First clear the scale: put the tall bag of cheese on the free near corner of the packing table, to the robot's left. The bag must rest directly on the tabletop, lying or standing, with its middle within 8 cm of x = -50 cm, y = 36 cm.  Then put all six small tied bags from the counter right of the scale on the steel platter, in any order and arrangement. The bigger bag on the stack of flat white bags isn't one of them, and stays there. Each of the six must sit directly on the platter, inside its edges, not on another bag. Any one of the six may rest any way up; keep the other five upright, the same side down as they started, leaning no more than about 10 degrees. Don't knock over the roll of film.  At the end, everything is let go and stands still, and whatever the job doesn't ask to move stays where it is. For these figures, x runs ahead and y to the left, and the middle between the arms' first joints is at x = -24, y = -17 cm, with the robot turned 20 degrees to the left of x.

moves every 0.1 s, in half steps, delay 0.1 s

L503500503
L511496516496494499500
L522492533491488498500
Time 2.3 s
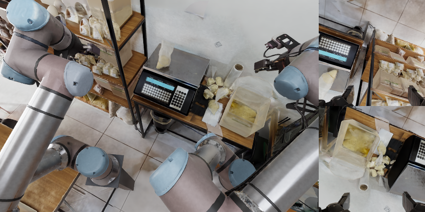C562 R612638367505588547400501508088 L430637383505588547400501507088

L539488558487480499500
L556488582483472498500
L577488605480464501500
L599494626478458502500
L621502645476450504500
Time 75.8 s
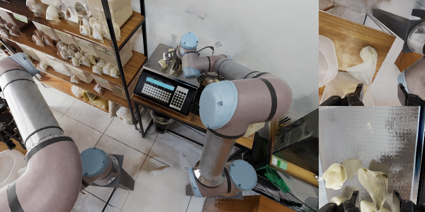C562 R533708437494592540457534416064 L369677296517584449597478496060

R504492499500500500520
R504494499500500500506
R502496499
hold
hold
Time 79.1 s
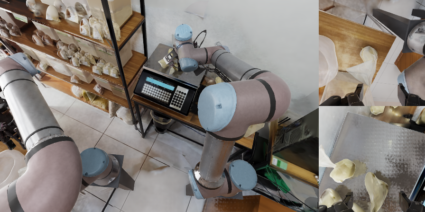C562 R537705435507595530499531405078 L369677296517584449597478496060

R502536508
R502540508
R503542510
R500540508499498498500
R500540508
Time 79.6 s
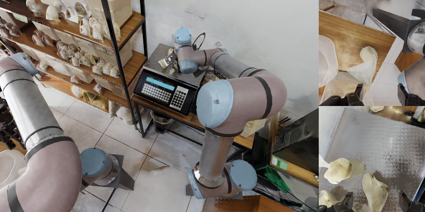C562 R537710436507595530499530405078 L369677296517584449597478496060

R502536508
R502534508
R502524506500498500460
R501516504500498500460
R501510502500498500460
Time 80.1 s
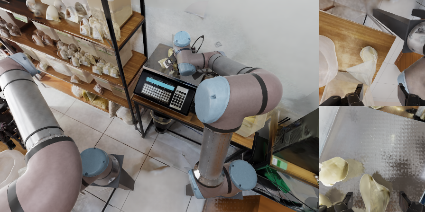C562 R537715437507595530500530405078 L369677296517584449597478496060

R501504502
R501502502500500500460
R502500501500500500460
R502500501500500500460
R502500501500500500460
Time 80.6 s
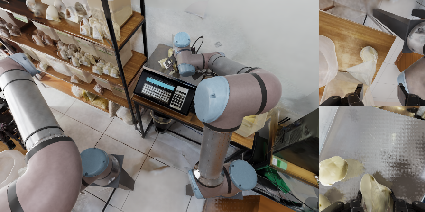C562 R537716437507595530501530405045 L369677296517584449597478496060

R502500501500500500460
hold
R500494500
R500488500
R500470500
R500454500
R498438501
R499428502
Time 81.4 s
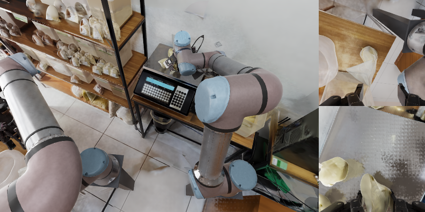C562 R537714437507595529501529404044 L369677296517584449597478496060

R499442502
R499456502
R499472502
R498482501
R500488500
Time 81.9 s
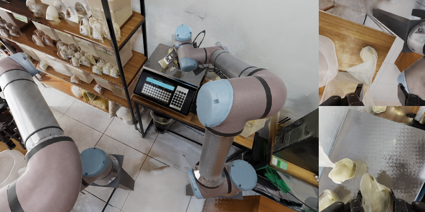C562 R537707437507595529501529404044 L369677296517584449597478496060

R500494500
hold
hold
R500504500
R500504500
